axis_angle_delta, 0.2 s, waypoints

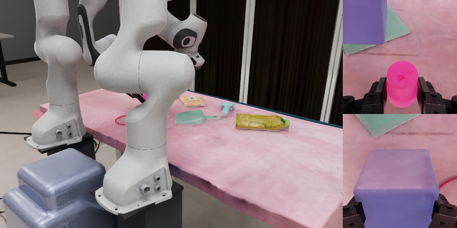R 432 116 138, -11 40 -91, -96 -30 -1, 58. L 348 197 85, 22 -73 -64, -95 -31 2, 30. Camera -496 -880 517, 64 68 -35, 73 -69 -1

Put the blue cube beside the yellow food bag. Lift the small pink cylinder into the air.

right position: 3.1 5.4 -0.1; rotation: -0.55 0.66 0.50 1.1; gripper: 1.7
left position: -2.0 -1.2 0.8; rotation: 0.34 -0.86 0.37 1.3; gripper: 0.0
